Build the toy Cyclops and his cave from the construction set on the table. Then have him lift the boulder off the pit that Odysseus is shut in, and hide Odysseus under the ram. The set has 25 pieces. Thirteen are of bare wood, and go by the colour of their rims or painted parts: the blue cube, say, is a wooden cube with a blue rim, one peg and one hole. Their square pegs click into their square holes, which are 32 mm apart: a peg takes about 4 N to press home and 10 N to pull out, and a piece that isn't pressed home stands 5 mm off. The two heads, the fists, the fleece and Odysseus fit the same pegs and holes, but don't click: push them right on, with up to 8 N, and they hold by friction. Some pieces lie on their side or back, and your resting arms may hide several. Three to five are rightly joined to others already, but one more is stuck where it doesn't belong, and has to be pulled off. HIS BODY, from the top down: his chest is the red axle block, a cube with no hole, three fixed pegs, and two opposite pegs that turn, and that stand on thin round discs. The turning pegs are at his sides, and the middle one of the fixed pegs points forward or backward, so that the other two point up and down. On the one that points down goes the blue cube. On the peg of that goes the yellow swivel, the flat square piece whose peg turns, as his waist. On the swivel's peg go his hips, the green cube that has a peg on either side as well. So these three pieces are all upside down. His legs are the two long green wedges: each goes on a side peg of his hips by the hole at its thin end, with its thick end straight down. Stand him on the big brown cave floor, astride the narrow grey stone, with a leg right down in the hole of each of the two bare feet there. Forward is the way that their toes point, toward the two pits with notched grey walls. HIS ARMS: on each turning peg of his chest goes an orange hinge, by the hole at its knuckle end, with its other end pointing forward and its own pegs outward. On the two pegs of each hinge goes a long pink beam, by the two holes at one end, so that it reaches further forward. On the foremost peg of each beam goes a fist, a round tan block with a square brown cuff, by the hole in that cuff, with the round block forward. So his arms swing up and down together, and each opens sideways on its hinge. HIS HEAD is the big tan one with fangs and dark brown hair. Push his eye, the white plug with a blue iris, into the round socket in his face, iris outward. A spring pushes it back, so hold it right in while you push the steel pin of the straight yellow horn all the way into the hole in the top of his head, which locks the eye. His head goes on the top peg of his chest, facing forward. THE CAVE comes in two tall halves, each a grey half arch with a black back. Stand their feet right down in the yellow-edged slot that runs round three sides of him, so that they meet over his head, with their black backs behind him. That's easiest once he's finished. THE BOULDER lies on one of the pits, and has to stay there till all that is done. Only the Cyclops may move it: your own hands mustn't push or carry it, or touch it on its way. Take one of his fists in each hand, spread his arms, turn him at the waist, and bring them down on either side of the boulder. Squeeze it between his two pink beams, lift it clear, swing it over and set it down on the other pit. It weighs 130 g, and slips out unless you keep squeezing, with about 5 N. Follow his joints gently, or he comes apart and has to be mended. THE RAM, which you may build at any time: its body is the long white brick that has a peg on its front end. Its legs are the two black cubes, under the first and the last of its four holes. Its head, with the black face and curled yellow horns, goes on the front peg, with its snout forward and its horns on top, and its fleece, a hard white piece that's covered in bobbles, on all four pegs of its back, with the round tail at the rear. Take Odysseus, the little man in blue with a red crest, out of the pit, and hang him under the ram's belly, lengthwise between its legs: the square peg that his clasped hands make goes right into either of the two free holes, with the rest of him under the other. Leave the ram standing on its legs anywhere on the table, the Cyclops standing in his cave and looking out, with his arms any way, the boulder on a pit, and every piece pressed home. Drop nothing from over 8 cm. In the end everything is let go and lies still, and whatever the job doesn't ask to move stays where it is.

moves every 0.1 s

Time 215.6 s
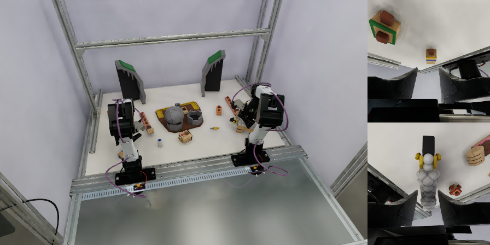C543 R593730490475596513538498592055 L417736451485597482581502442059

L499519486495500499500
L498513490497500499500
L498512493497500499500
L498511493
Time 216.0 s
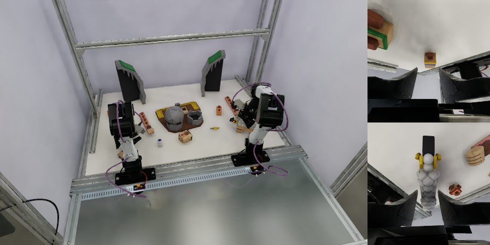C543 R593730490475596513538498592055 L416740449485597482582502442059

L499512491496500499500
L500510490496500499500
L500509491496500499500
L500508492497500499500
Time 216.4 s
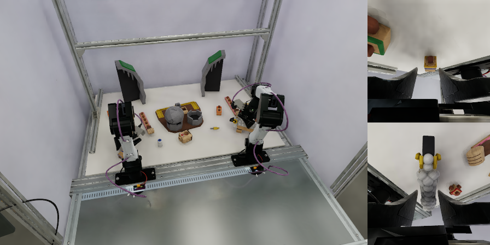C543 R593730490475596513538498592055 L416743449485597482582502442059

L500510491496500499500
L500510490496500499500
L500508490496500499500
L500504491496500499500
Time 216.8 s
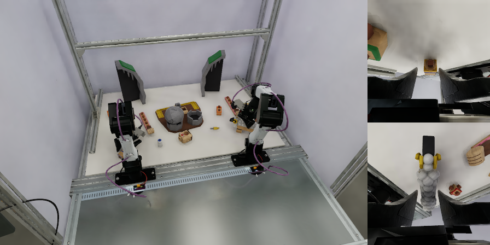C543 R593730490475596513538498592055 L416746449485597482581502442059

L500502492496500500500
L501501491496500499500
L501501491496500499500
L501500490495500499500
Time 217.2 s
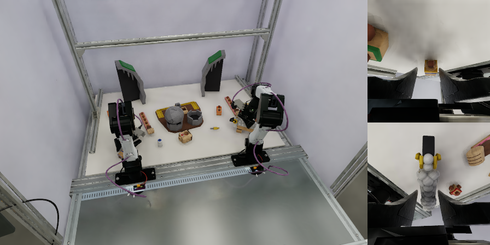C543 R593730490475596513538498592055 L416746449485597483581502442059

L501500490495500499500
L501500490495500499500
L501500490495500499500
L501500490495500499500
L501500490496500499500
L501500491496500500500
L501499492497500500500
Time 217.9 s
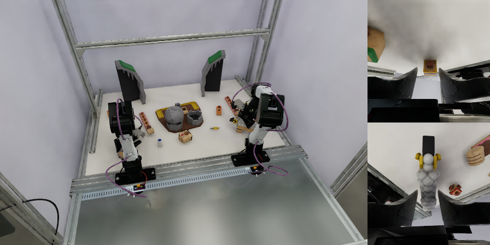C543 R593730490475596513538498592055 L416746448485597481581501442059

L501499494
L501499494
L501499494
L501499494
L501499495
L501499495
L501499496
L501499496
L501499497
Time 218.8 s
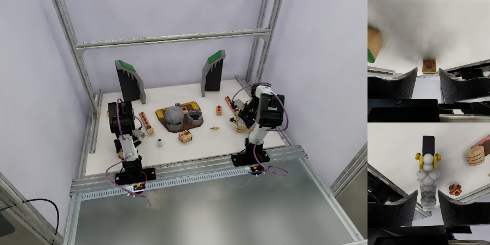C543 R593730490475596513538498592055 L416746448485597480581500442059

L501499497
L500499498
L500499498
L500499498
L501499498
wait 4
L500499500500500500460
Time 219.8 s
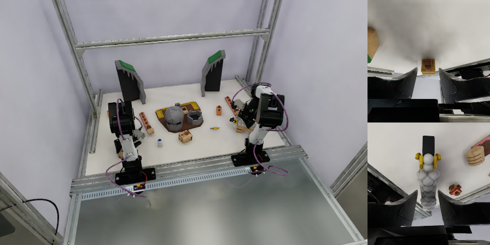C543 R593730490475596513538498592055 L416746447485597479581500442054

L500499500500500500460
L500499501500500500460
L500499501500500500470
L500499501500500500470
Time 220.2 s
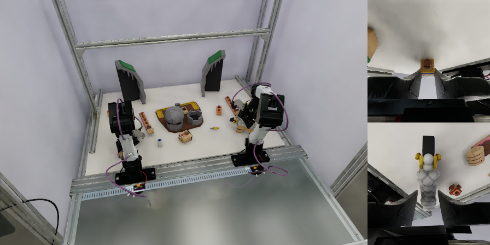C543 R593730490475596513538498592055 L416746446485596478581499442031

L500499501501500500470
hold
hold
hold
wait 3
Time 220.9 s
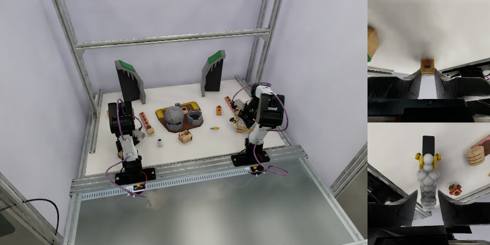C543 R593730490475596513538498592055 L416746447485597479581500442031

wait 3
L500490502
L499481503501499499490
L498473507505499497490
L496469512508498495490
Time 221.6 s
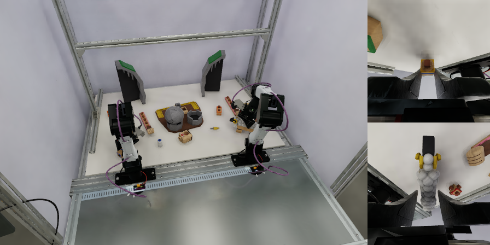C543 R593730490475596513538498592055 L416743447485597479582500442031

L494471516513498492490
L495475519515498489490
L495478523518499487490
L495479527521499486490
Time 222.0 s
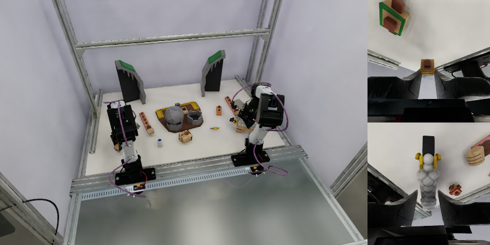C543 R593730490475596513538498592055 L412734451493600494585503447031

L495478531523500486490
L495478533525500485490
L495477536527501486490
L494477537528501486490
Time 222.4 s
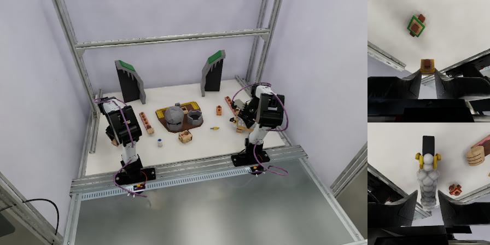C543 R593730490475596513538498592055 L410729456503599511587503452031

L493477540529501486490
L492477544530500487490
L490483548530499488490
L487489553531499488490
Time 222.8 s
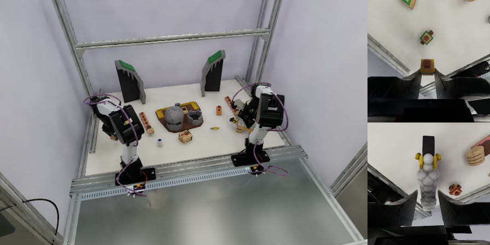C543 R593730490475596513538498592055 L408725462514594532590502456031

L484498556531498489490
L481503558531497490490
L481508556531496490490
L482511553531495489490
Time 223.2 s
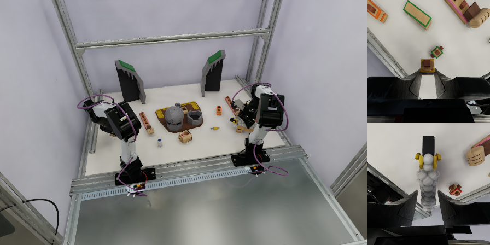C543 R593730490475596513538498592055 L403729474522581554592501462031

L482509549531495489490
L483505547531496490490
L484501543531498491490
L486498539531499491490
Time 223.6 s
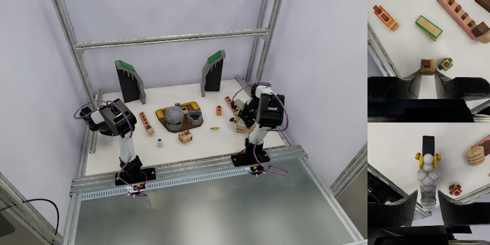C543 R593730490475596513538498592055 L399735482525566571595499468031

L488496533530500491490
L490494529530501491490
L493493524529503492490
L495492520528504493490
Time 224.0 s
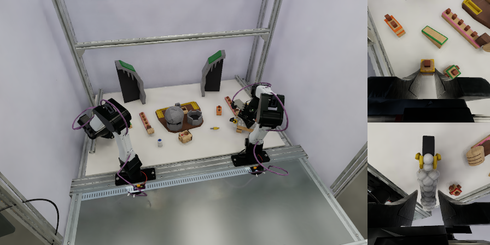C543 R593730490475596513538498592055 L397739487527549583596496471031

L497494516525505495490
L499494514522506497490
L499492512518506499490
L499492510514505500490
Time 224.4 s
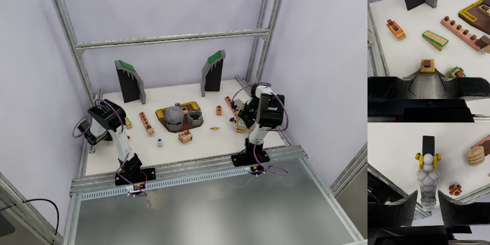C543 R593730490475596513538498592055 L397742488530537588595495470031

L499493508512504500490
L499496506510504500490
L500500504508504499490
L500500504508503499490
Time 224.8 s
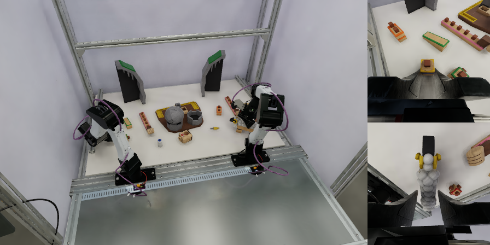C543 R593730490475596513538498592055 L396743489531533589595497468031

L501498504507503499490
L501498503506503499490
L501498503505503499490
L501498502504502498490
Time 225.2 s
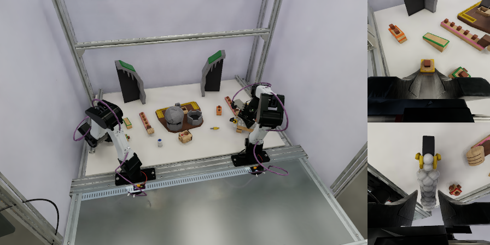C543 R593730490475596513538498592055 L396743490531531590595499468031

L501498502504502498490
L501498502504502498490
L501498502504502498490
L502498502503502498490
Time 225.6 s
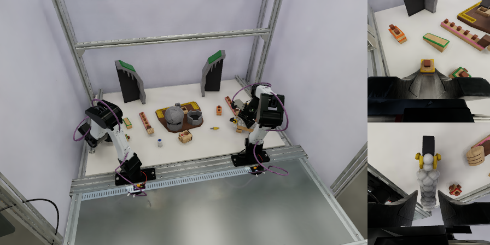C543 R593730490475596513538498592055 L396743490531530590595499467031

L502498502503502498490
L502498502503502498490
L502498502503502498490
L502498501503502498490
L502497502503502498490
L502498501503502498490
L502501502503502498490
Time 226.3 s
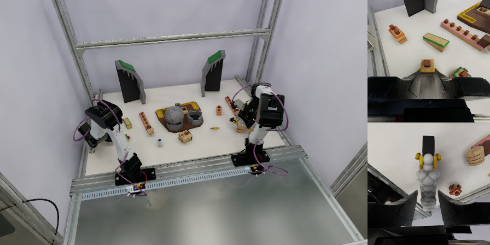C543 R593730490475596513538498592055 L396743490532530590594499467031

L502503502503502499490
L503505502503502499490
L503505501
L503505500
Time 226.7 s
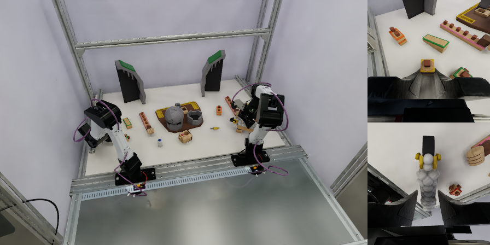C543 R593730490475596513538498592055 L396743491533527590594501466031

L502505500
L502505500
L502505500
L502505499
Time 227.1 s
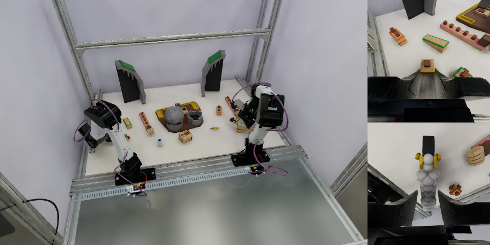C543 R593730490475596513538498592055 L396743491533527591594501466031

L502505499
L502505499
L502505499
L502505499
L502504499
L502504499
L502504499
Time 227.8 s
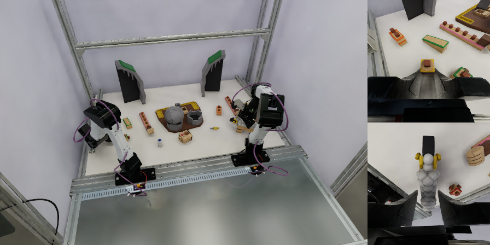C543 R593730490475596513538498592055 L396743491534526591594501465031

L502504499
L502504499
L502504499
L502504499
L502504499
L502504499
L501504499
L501504499
L501504499
L501504499
L501504499
L501504499
L501504499
L501504499
L501504499
L501504499
L501504499
L501504498
L500504498
L501504498
L501504499
L502504499498500499518
L501504499498500499518
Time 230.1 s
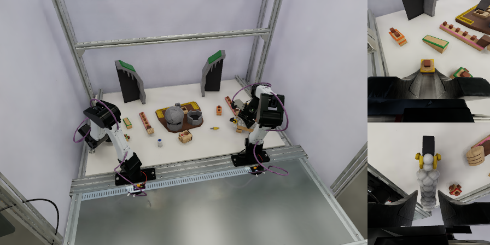C543 R593730490475596513538498592055 L396743491534525591594500465031

L501504499498499499517
hold
hold
L498500500
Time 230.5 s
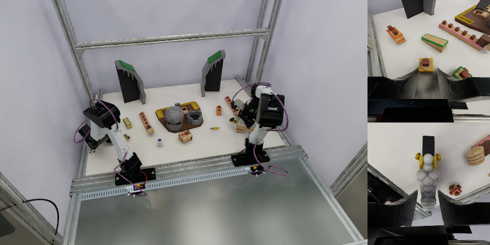C543 R593730490475596513538498592055 L397744490534526590594498465048

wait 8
L499494507
L500489514499500501500
L501484516498501502512
L501479516499503504512
